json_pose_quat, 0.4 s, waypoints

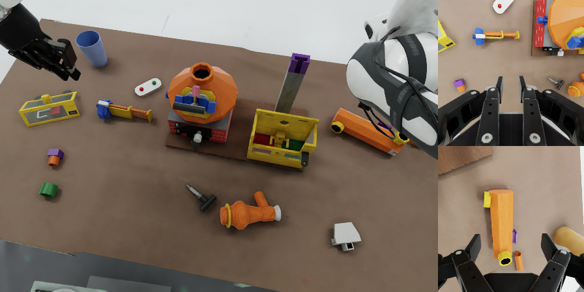R 658 -299 185, 20 -17 -96, 90 -35 25, 84. L 484 390 299, 11 -23 -97, -2 -97 23, 26. Camera 140 4 763, 45 8 -89, 19 -98 1
{"right": {"position": [0.658, -0.299, 0.185], "rotation": [0.128, 0.820, 0.557, 0.037], "gripper": 0.084}, "left": {"position": [0.484, 0.390, 0.299], "rotation": [0.115, 0.992, -0.002, 0.057], "gripper": 0.026}}

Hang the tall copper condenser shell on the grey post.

{"right": {"position": [0.658, -0.321, 0.116], "rotation": [0.028, 0.825, 0.565, 0.001]}, "left": {"position": [0.477, 0.391, 0.302], "rotation": [0.115, 0.992, -0.007, 0.060], "gripper": 0.027}}
